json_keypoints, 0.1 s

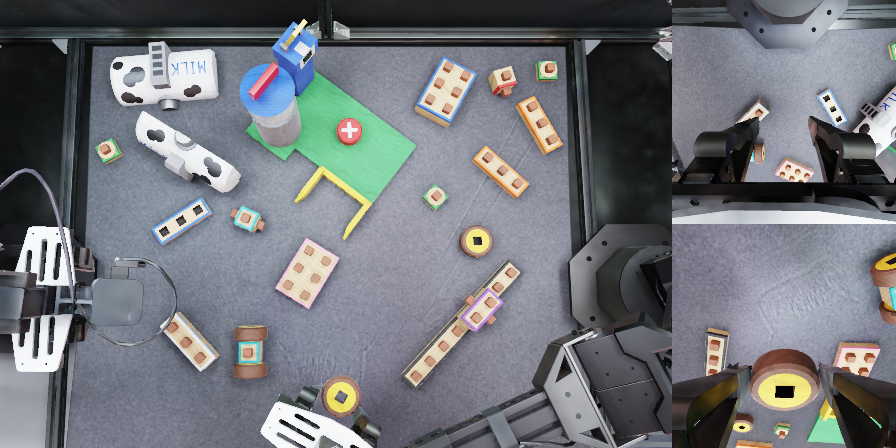R -150 -12 146, 23 -10 -97, 47 88 2, 50. L -7 305 192, 0 -1 -100, 100 -1 0, 53. Camera 2 -9 844, 12 0 -99, 0 -100 0
{"right": {"points": [-178.4, 0.3, 262.4, -166.9, -42.9, 145.7, -134.0, 19.0, 147.1]}, "left": {"points": [-7.5, 306.4, 311.6, 29.5, 304.9, 191.8, -43.7, 305.3, 191.5]}}

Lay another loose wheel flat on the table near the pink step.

{"right": {"points": [-183.2, 9.2, 193.9, -162.5, -16.3, 77.6, -148.3, 10.3, 78.2]}, "left": {"points": [-7.5, 306.7, 311.5, 29.9, 305.1, 191.7, -44.1, 305.5, 191.4]}}
